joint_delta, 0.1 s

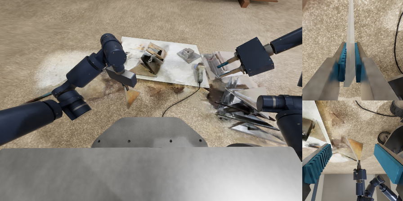R joints 159 -63 71 73 83 -114 -48, 521 -381 493, 5 64 -77, -100 9 0, 58. L joints -135 -104 144 -78 -32 115 -37, 505 154 345, -3 0 -100, -45 -89 1, 9. Torso joints 27. Base. Camera 153 -2 890, 44 -1 -90, -1 -100 1

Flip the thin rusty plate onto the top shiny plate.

R500500500500500500500499 L500500502494502502498491 B500500500
